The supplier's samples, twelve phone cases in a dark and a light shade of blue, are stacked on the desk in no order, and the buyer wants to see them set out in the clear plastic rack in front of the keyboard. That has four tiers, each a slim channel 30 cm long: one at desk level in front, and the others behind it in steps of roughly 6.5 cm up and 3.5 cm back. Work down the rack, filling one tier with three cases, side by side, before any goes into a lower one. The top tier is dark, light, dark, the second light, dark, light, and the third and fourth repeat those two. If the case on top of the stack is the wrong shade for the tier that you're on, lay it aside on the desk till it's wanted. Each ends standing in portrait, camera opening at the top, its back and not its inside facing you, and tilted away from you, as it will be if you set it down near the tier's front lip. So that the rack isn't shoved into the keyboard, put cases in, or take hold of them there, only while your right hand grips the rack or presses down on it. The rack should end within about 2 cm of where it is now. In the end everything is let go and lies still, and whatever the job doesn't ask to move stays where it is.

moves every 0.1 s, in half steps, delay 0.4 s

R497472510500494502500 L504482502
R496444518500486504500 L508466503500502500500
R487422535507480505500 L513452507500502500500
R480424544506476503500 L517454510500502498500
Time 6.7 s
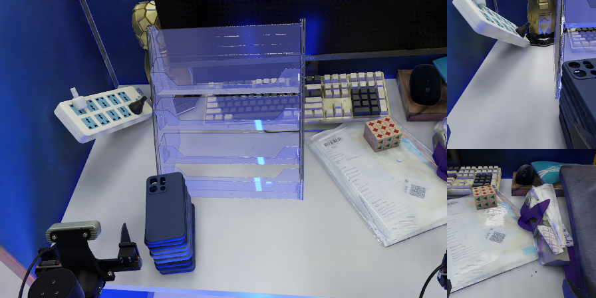C548 R582658337508524597600502491088 L421649350496520598600505503088

R480430546504476504500 L519456510
R479434552506476503500 L523458512502500498500
R475442557505476506500 L525460514502500498500
R475444559505478506500 L526462516502500498500
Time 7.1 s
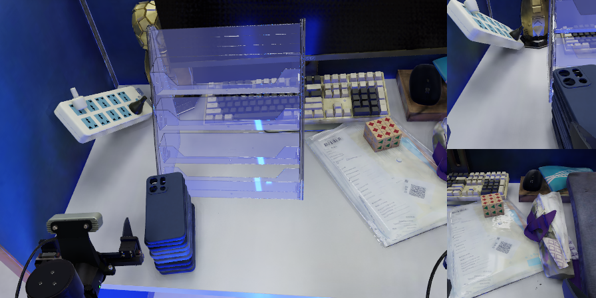C548 R582650342500526596600506499088 L424645351500522598600505499088

R474446561506478503500 L524466516504500498500
R470452563505476506500 L524470516
R470454561505476506500 L523472514504500498500
R470456561505478506500 L521472512502500496500
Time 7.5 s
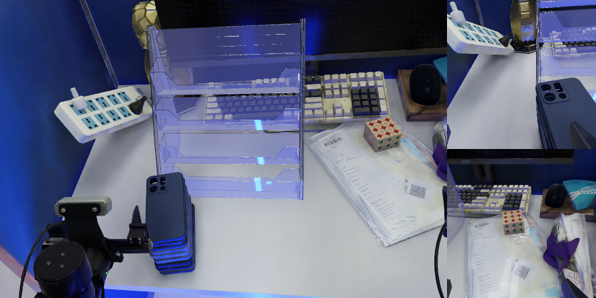C548 R578640352485526595599510513088 L430639354503524597600505496088

R468458563505478506500 L519474512502502496500
R468462563505478506500 L519478512
R468464563505478506500 L519482510502502498500
R466464564503478508500 L517482510
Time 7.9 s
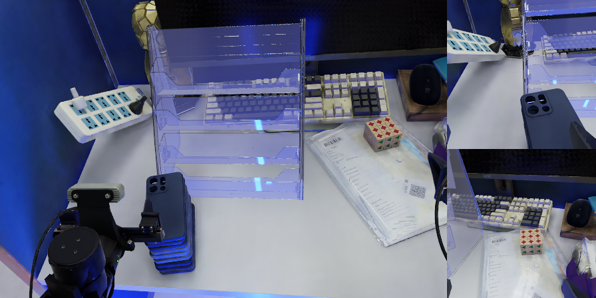C548 R573633364471525592596513526088 L435635356505524597600504494088

R466466564503478508500 L515482511502500496500
R466468564503476508500 L515482511502500496500
R464470564503476506500 L513482509504502496500
R464472562503476506500 L513484509
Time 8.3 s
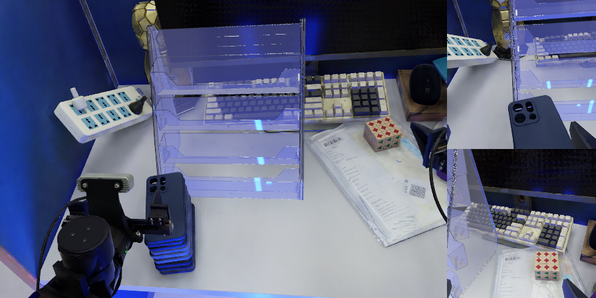C548 R568627377458523588591516539088 L440633358508525596599504491088

R462474562501478506500 L513484507502502496500
R462478562501478506500 L513484507502502496500
R461478560501478506500 L511486507502504498500
R459480558499476508500 L511490507500504498500
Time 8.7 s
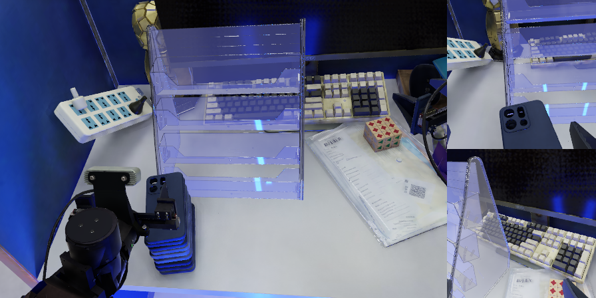C548 R562622390445520581583519552088 L443632360510526596599503489088

R457480558499474508500 L513486507502504496500
R463484550499478506500 L511488505502504496500
R462486546499476508500 L511488505502504498500
R460484548499470508500 L515486507500506496500
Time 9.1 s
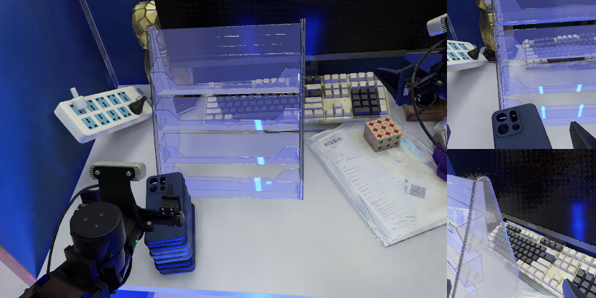C548 R555618403434518573575522563088 L445632361512527596599502487088

R460488542499466510500 L515486509500506496500
R463492534497466510500 L515490507500506496500
R468490523499466510500 L513492507500506498500
R469490517499466508500 L515488507500506496500
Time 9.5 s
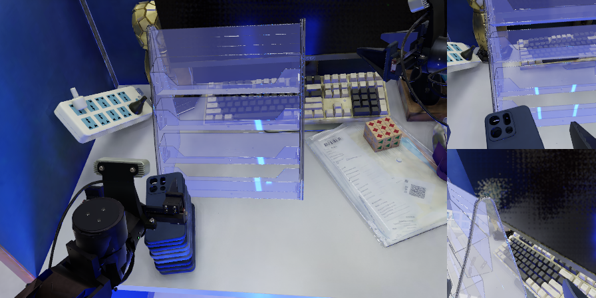C548 R549615414423514562564524573088 L448631362515528595599501484088

R473492511499466508500 L515488509
R475496508497466508500 L515490507502504498500
R478496504497468508500 L509490505
R480496502497472508500 L504486504
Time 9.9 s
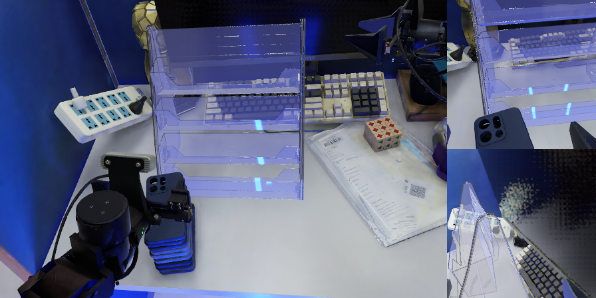C548 R543614422411509545546527585088 L451631363520530593598500479088

R482496500497478506500 L500488502
R482496498496482504500 L500488502
R484494498496486504500 L500488502
R482496500496488504500 L500490502
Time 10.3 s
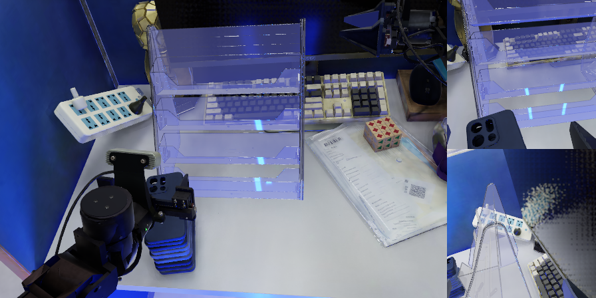C548 R538614425404504526526529592088 L452631364522531593597500477088

R486498503496494502500 L500492502
R491498509 L500494502
R495498511
R497498510
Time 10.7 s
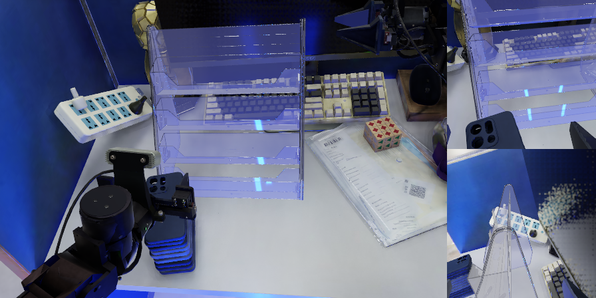C548 R536613425401501514514530594088 L453631364522530593597500477088

R497500510
R499500510
R499500510
R499500510
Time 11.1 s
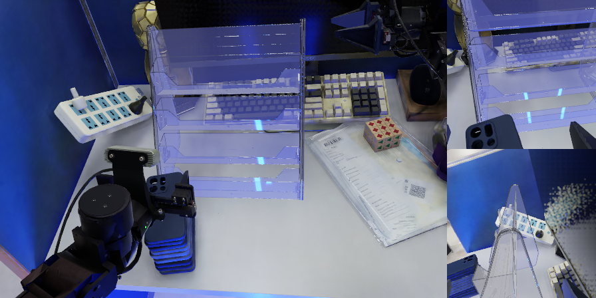C548 R534613424401500511511531594088 L453630365522529593597499477088

R499500510
R493502509500504500470 L498504502492498499500
R487502509500504500470 L496510502484496500500
R477504508502504500482 L494520503470492501500
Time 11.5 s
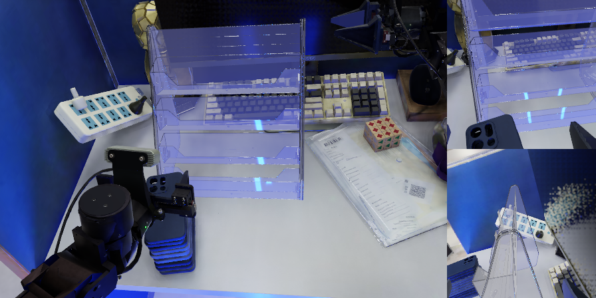C548 R534613425401500512511532594088 L453630365522529593597499477088

R471504509 L492528503460492502500
R471504509 L490530503458490502500
R474504506 L490532499456490502500
R478504506 L492532499456490502500
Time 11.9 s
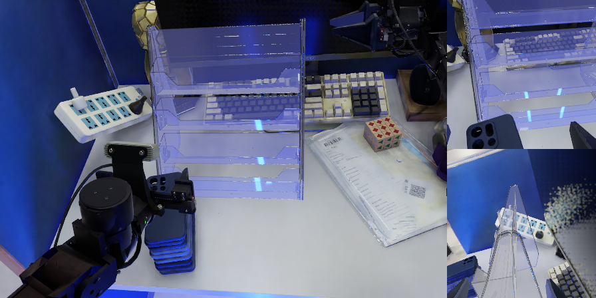C548 R533613425401500512511531594060 L453630366521534592598498479088

R480504506 L492530497456490502500
R482504504 L489530495456490502500
R484504504 L489530495456490502500
R484504504 L489530495454492502500
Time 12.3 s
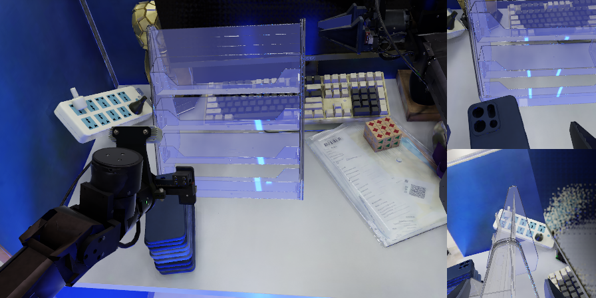C548 R527614425401500513512531594059 L451633368515556582599494485088

R486502503 L491530493454492502500
R486502503 L491528491456490502500
R486502503 L491528489456490502500
R486500501 L491526487456490504500
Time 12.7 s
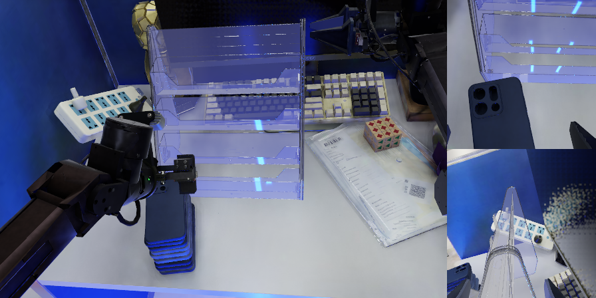C548 R524614426401499514513531594059 L450638370511575566599493492088

R486500501 L491524485454490504500
R486500499502500500500 L491522485454490502500
R492500499 L490518483468492503500
R496500498 L494510480484496502500
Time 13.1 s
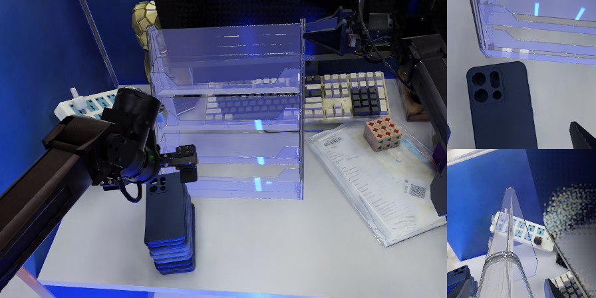C548 R521615426401499515514531594059 L449642371508588548600492499088

L496504484492498503500
R502498496 L497502488
R502498496 L495504488
R502500496 L495504488
